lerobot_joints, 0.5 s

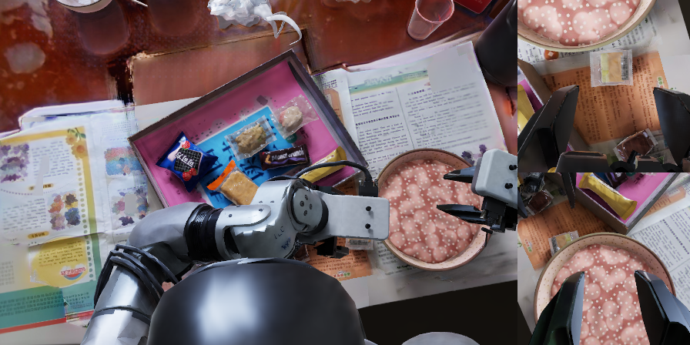R joints -35 -119 68 -8 67 -29 54, 192 -242 152, 25 61 -75, 92 -39 -1, 35. L joints -65 6 -55 -22 -12 89 -44, 161 -118 82, -11 -55 -83, -98 17 2, 56. Camera 111 7 713, 21 -1 -98, -6 -100 0
{"right_j1.pos": -35.1, "right_j2.pos": -119.0, "right_j3.pos": 67.6, "right_j4.pos": -7.6, "right_j5.pos": 67.1, "right_j6.pos": -29.1, "right_j7.pos": 54.2, "right_grip.pos": 42, "left_j1.pos": -65.4, "left_j2.pos": 5.7, "left_j3.pos": -55.5, "left_j4.pos": -22.0, "left_j5.pos": -12.1, "left_j6.pos": 89.3, "left_j7.pos": -43.9, "left_grip.pos": 68}

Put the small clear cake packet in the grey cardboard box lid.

{"right_j1.pos": -35.1, "right_j2.pos": -119.0, "right_j3.pos": 67.6, "right_j4.pos": -7.6, "right_j5.pos": 67.1, "right_j6.pos": -29.1, "right_j7.pos": 54.2, "right_grip.pos": 43, "left_j1.pos": -58.9, "left_j2.pos": 0.1, "left_j3.pos": -60.6, "left_j4.pos": -2.5, "left_j5.pos": -9.1, "left_j6.pos": 73.1, "left_j7.pos": -40.4, "left_grip.pos": 58}
